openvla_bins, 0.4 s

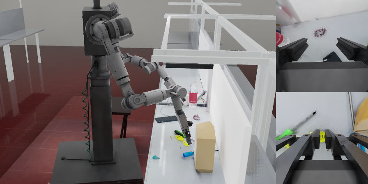R 303 292 1831, 31 88 36, 12 33 -93, 12. L 324 79 2185, 58 81 9, -32 33 -89, 74. Base. Camera 936, 0 -94 -34

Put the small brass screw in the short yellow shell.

125 112 121 128 142 133 40 128 128 128 128 128 128 255 128 128 128
